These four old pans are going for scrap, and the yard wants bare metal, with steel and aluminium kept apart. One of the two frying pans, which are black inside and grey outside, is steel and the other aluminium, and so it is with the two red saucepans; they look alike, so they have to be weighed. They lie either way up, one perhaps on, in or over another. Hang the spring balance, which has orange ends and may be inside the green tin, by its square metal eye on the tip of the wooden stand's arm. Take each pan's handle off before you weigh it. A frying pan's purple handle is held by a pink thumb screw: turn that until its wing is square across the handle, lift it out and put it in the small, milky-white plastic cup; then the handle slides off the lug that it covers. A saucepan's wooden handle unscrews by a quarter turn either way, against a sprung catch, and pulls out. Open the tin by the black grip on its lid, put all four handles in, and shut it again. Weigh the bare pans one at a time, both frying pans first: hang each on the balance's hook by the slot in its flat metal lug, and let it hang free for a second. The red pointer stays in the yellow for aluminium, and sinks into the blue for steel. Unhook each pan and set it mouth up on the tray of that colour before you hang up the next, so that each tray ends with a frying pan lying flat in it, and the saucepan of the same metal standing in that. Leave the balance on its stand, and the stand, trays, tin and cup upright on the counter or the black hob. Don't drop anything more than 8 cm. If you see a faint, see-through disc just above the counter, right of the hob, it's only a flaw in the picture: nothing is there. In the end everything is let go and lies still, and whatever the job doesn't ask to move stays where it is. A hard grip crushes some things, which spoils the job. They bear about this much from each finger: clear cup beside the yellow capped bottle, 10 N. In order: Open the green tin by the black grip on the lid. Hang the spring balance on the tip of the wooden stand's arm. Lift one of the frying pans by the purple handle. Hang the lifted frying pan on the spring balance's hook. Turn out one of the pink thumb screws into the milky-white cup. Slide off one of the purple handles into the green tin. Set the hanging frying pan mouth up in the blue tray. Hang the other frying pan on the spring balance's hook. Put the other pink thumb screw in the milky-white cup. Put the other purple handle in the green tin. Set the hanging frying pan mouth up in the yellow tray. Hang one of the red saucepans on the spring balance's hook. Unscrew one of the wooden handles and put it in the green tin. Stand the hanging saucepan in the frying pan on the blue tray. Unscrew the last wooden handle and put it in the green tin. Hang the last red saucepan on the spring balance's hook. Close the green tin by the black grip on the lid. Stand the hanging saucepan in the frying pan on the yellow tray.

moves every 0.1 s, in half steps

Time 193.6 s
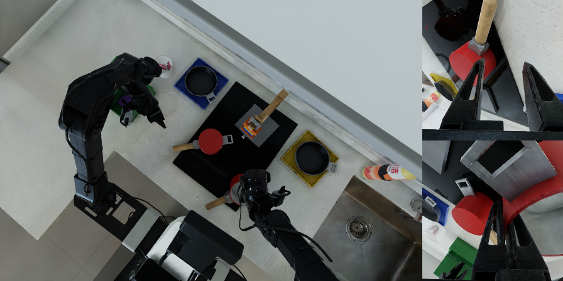C580 R529696255496590543476541412004 L459696301533584457462553575034

R507486517513528508497 L556502457485514478506
R504488517513522508497 L549504462487512480500
R504488517511522509497 L546502461488514479500
R506488520512526511497 L555502456485514478500
R505488518513522508497 L550502459488512482500
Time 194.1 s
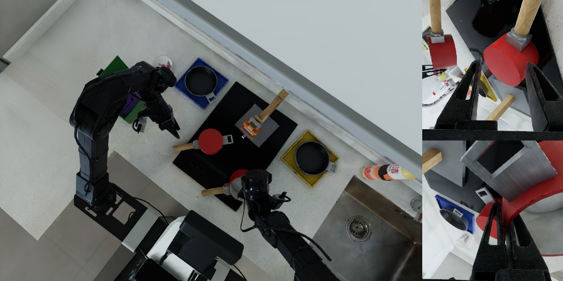C580 R531695258501587549452544424004 L473696291543570443483568571039

R505490518513522508497 L549502462487512480500
R505490518512526511497 L556500457484512477500
R503490519512522511497 L549504462486512483500
R503492519512522511497 L551504461488512482505
R505492518513522513497 L554500461485512478505
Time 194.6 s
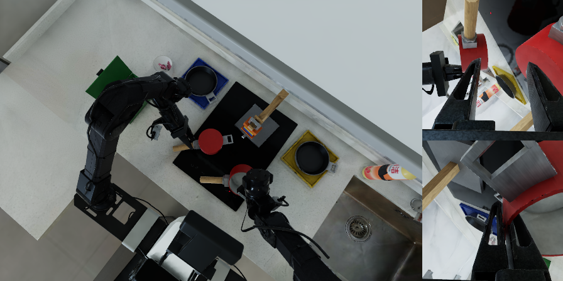C580 R533695261505584555434544439004 L486696281548554431502578563042

R505492518513520513497 L550500464487512480500
R502492513510512508497 L530502480493506490500
R499490513509508506497 L525500483494506492500
R499490513510510508497 L525498480493506490500
R500490514510510508497 L527498479493504490500
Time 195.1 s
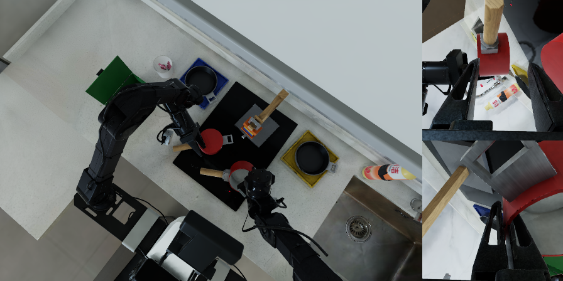C580 R534695262506581558425542449004 L494695276549544425514582556044

R499490513509510506497 L522502483493504493500
R501490512508508504497 L517502486494504494500
R498488511508506504497 L515502490497504495500
R498488511508506504497 L513498491497502495500
R498488511508506504497 L513498491496502493500
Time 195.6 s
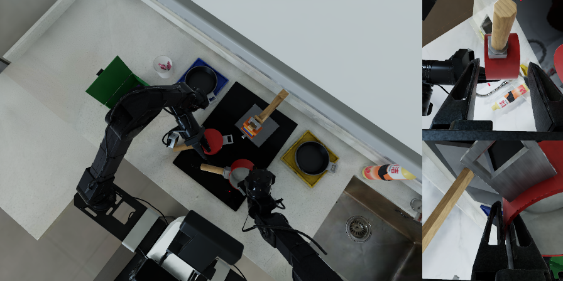C580 R535695263507580559422541454004 L497695273549539422518583553044

R498490511508504504497 L515500490496504493500
R498490511507504503497 L510502490
R498488511505502504497 L506500494
R497488509505500504497
R497486509507502503497
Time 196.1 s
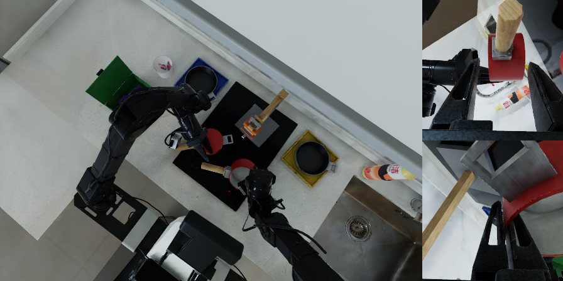C580 R536696263508580559420541456004 L499696272549536421521584551044

R495484511507502503497
R495484511507500503497
R496488508
R497488507
R498492504
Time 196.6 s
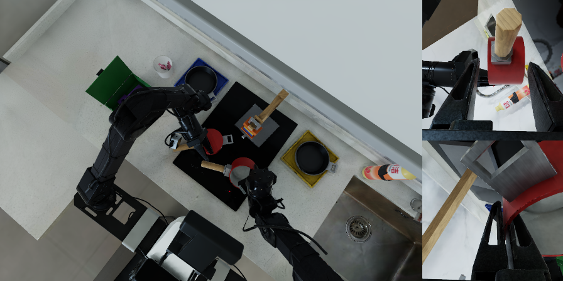C580 R536695264508579561419541457004 L499696272549536420521584550044

R497496502
hold
hold
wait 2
L508506487499502503500
L518510473499504506500
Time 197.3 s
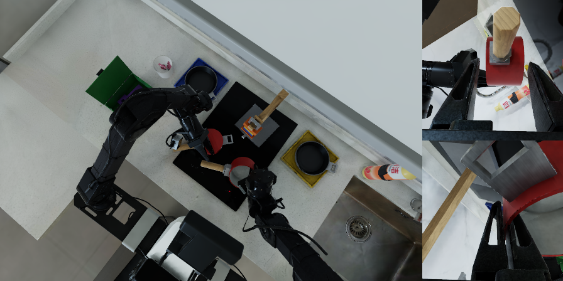C580 R535694264507578562419541457004 L501696271549536420521584550044

L521512467
L515514468
L508512476
L505510479
L503510483
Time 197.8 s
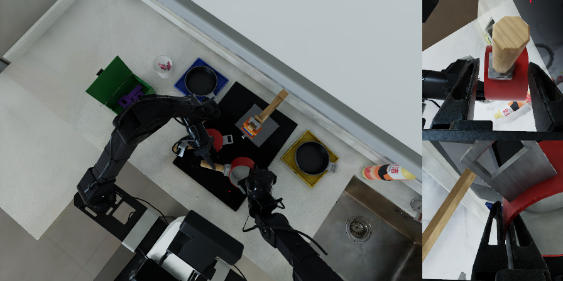C580 R535694264507578562419541457004 L504698265547536419520585549044

L504508485
L503508486
L503508486
L500506490
L499504491
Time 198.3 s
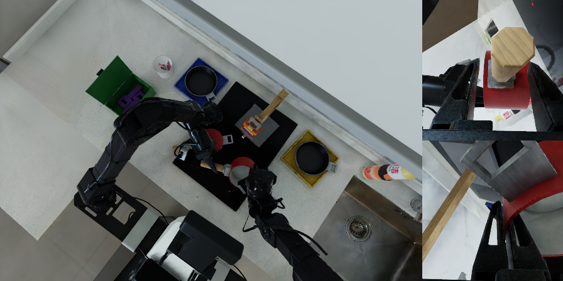C580 R535694264507578562419541457004 L506700262547536419521584549044

L500504493
L498504494501502502460
L498502497501502502460
L497502499501500502472
L497502499500500500481
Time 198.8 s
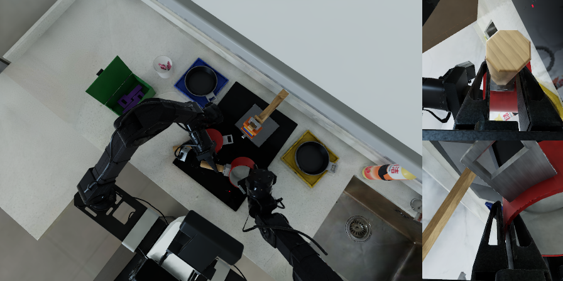C580 R535694264507578562419541457004 L506700261547536419521584550021

L497502499500500500481
L497502499500500500481
hold
hold
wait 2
L500500500515500497490
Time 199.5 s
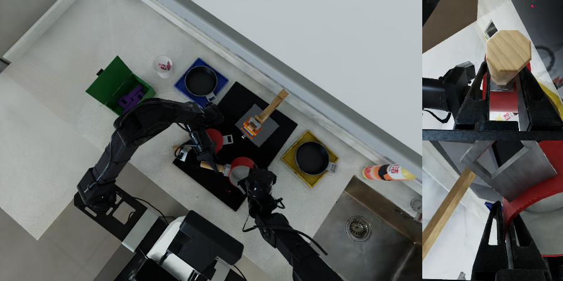C580 R535694264507578562419541457004 L506700261547537420521583551021

L500502500532498493490
L501500502539498490490
L501498502539498490490
L501498502539498490490
L500498500538498489490
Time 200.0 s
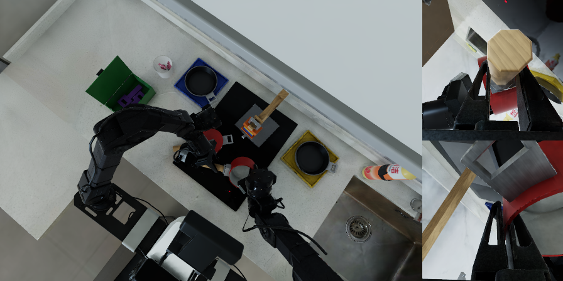C580 R535694265507578562419541457004 L506701262552558437526560576021

L500498500538498489490
L500498500539498490490
L500498500539498490490
L500498500538498489490
L500498500538498489490
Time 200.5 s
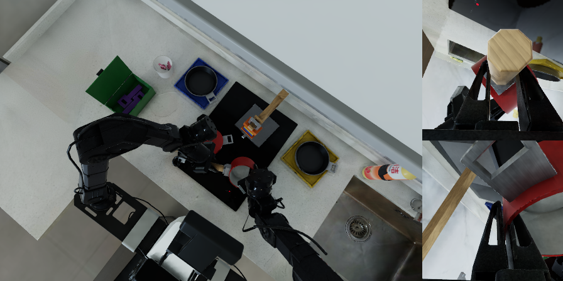C580 R535694265507578562419541457004 L506701263559571461528528592021

L500498500537498490490
L500496500537500490490
L500496500539500490490
L500496500539498490490
L502498499538498489490
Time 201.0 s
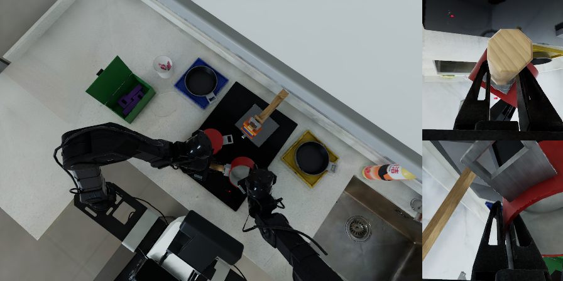C580 R535694265507578562419541457004 L507701263565575488527492596021

L502498499538500489490
L502498499538498489490
L502496499535498488490
L502496499535498488490
L503496498537498487490
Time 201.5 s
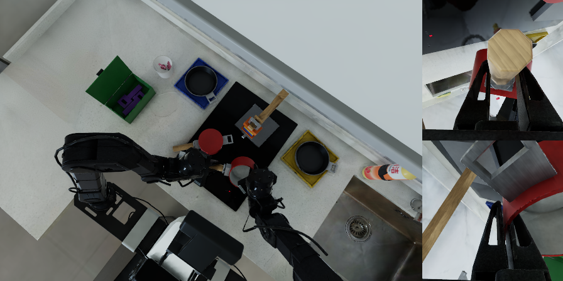C580 R535694265507578562419541458004 L506700264572568514524457587021

L505494497537500487490
L504496495522500493490
L504498495
L503498498
L503496498
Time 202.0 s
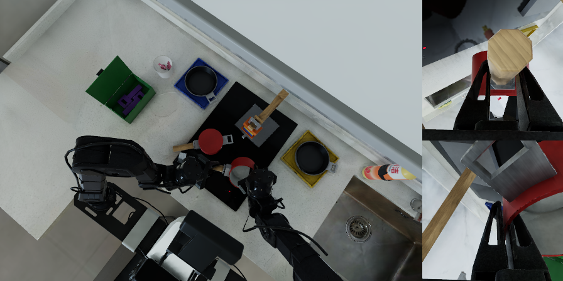C580 R535694264507578562419541457004 L506700264574563523522445581021

L504496499
L504496499
L502496499
L502498499
L497498502498500501490
L489498505498498501490
L480498506499496506490
L477500508500496507490
L485500506502498506490
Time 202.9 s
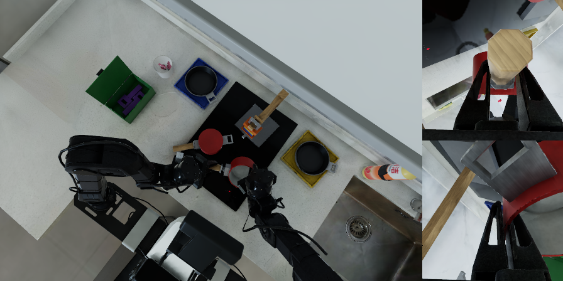C580 R535694265506578562419541457004 L504700264572565524522446581021

L485500506
L483502507501498504490
L480502506
L480502506501496504490
L481502508502496506490
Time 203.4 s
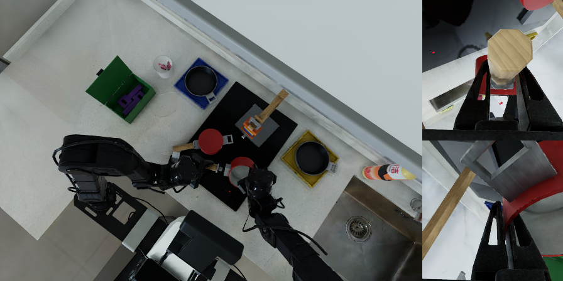C580 R535694265507578562419541457004 L501700265570567525523446581021

L486502507
L492502506
L493502504
L496500505
L496500505
L495502503
L496502505
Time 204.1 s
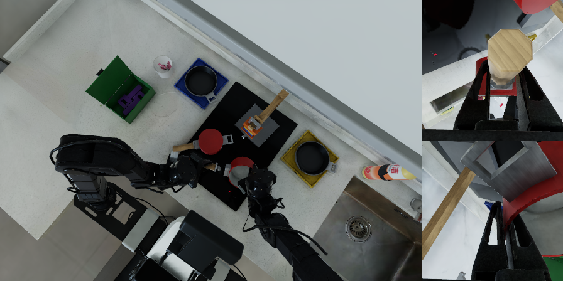C580 R535694265507578562419541457004 L499700265569568525523446581021

L497502502
hold
hold
hold
L471500515497494499490
L446500527494490499490
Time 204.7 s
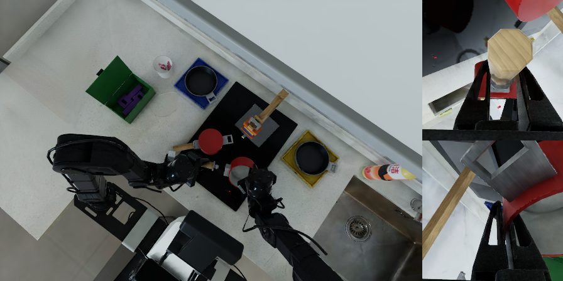C580 R535694265507578562419541457004 L496700267568568526521447582021

L454500524496492501490
L458500531493486500490
L451502543489478498490
L450502544489476498490
R494494506498496487497 L450502544489476498490
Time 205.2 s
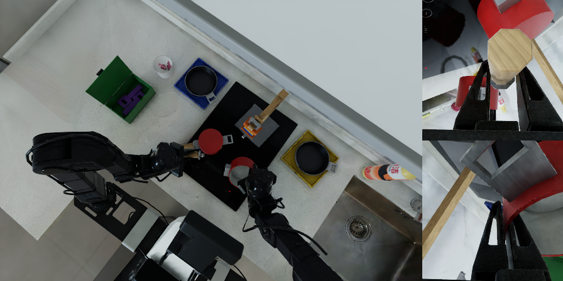C580 R535694264508579561420542457004 L484700276565570531507454589021

R487490513498492475497 L448500548489476498490
R479488519498490479497 L450502544490478500490
R475488520498488479497 L450502544490478500490
R479486519499488474497 L448502548487476499490
R478488517500490478497 L451502545490476500490
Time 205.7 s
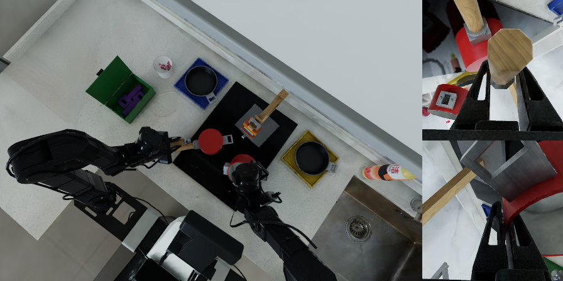C580 R533692268521577561435557450004 L472701287559573536489464592021

R477490516498490479497 L451502545490476500490
R478488517496488473497 L448502548487474499490
R478488517499490477497 L451500545490476500490
R478488517500490478497 L453498549490476500490
R478488517498488475497 L449498554489474498490
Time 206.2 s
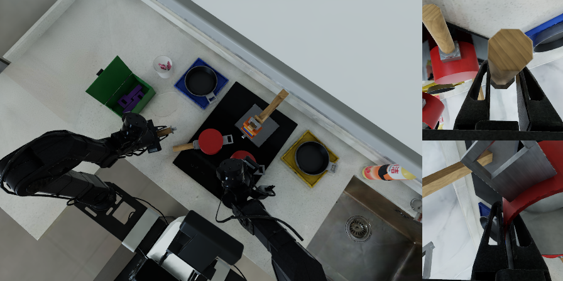C580 R529689271532572561453568444004 L459702297551577538470475592021

R480490516497490478497 L453498549492476498490
R478488517497490478497 L452498550492476498490
R480488516496490473497 L448498552489474498490
R480488516499490477497 L452498550490476500490
R478490515499490477497 L453498549490476500490
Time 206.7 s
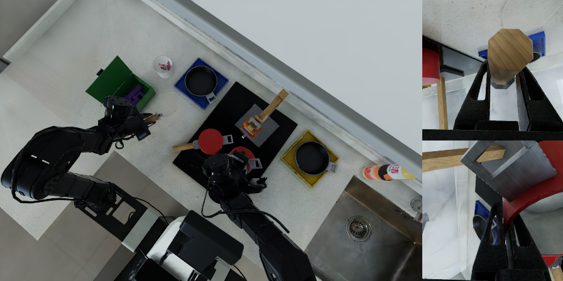C580 R526687275542566562474574439004 L447702308544580541451483586021

R480488516499490474497 L448502552489474498490
R480488516499492477497 L453500549490476500490
R478488517497492478497 L452500550490476500490
R478486517498490475497 L448500552489476498490
R478488515499490477497 L452500550490478500490
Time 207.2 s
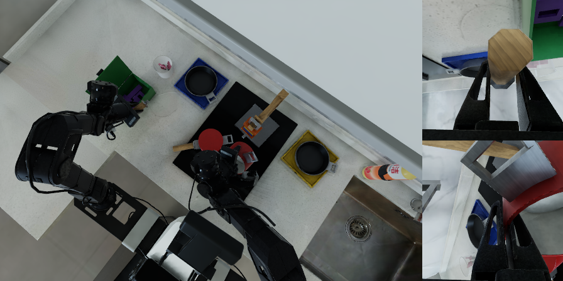C580 R522684279550557565496576436004 L435702319536584540434492575021

R478490515499490477497 L452502550490476500490
R480488516498490475497 L448504552489474498490
R480488513500492478497 L452506547489478498490
R480488513500492478497 L471524532494486499490
R480488513499492477497 L486538519497494499490
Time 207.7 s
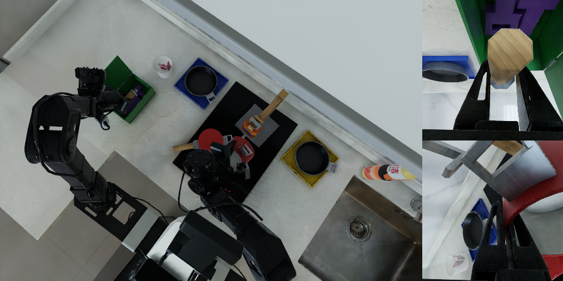C580 R518680283556547568518574435004 L425705329531586540423498563021

R481494511498492479497 L491542508
R485498506499494488497 L494530502497498499490
R488498503499496488497 L498524501
R491496504498496487497 L500524500
R488498503498496489497 L502522499
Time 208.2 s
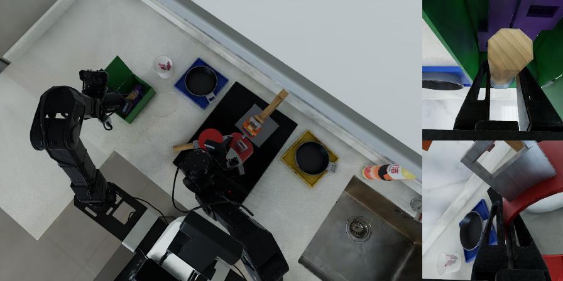C580 R516679285558540570529570435004 L424711330530587540422499562021

R488498503498496489497 L501522497
R488498503499496491497 L502518499
R489498502500496493497 L502518499
R489498502499496491497 L502518499
R491498501499496491497 L502516499
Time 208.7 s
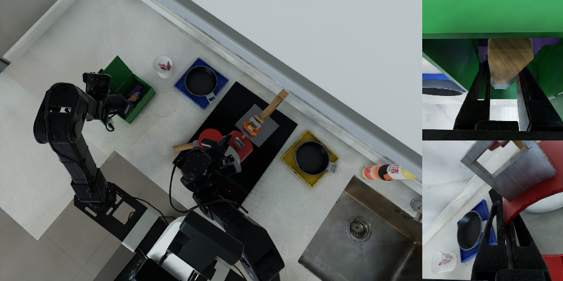C580 R515678286559537572536567436004 L424715330530587540422499562021

R492500498 L502510499
R493502497 L502504499
R494502499
R496502498
R496502498
R496500498
